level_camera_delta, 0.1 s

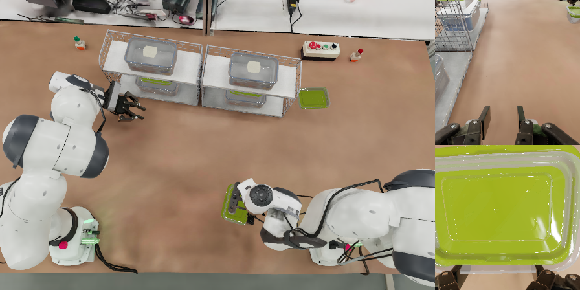R 211 1157 75, 9 100 -4, 26 1 96, 78. L -274 1102 480, 80 59 -11, -13 0 -99, 39. Camera 1176, 5 95 29, 100 -5 0

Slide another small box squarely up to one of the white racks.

R468501494502521502501 L500500500500500500501
